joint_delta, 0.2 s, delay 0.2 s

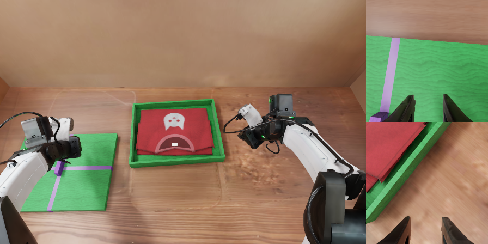R joints -2 110 81 -34 -23 -38, 460 -213 103, 43 36 -83, 64 -77 0, 26. L joints 19 101 64 -18 7 12, 421 382 99, 58 6 -81, 11 -99 0, 25. Camera 62 5 783, 55 0 -83, -1 -100 0

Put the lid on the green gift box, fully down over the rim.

R397480509327327166501 L669424443474637676501
